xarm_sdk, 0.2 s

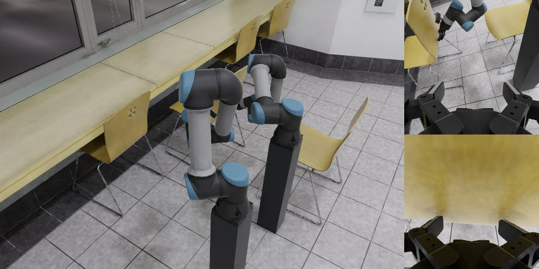R 594 -669 -222, 80 -1 -60, -2 -100 -1, 85. L 338 -36 122, 4 -73 -69, -95 18 -24, 85. Camera -466 1230 1249, 44 -65 -62, -83 -56 0
right.set_servo_cartesian([594.3, -669.1, -221.9, -179.4, -52.8, -1.7])
right.set_gripper_position(849)
left.set_servo_cartesian([338.1, -36.5, 122.4, -160.5, -43.3, -114.0])
left.set_gripper_position(848)

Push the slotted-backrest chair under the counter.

right.set_servo_cartesian([619.0, -673.4, -220.7, -179.5, -52.9, -1.2])
right.set_gripper_position(850)
left.set_servo_cartesian([338.1, -36.5, 122.5, -160.5, -43.2, -114.1])
left.set_gripper_position(850)
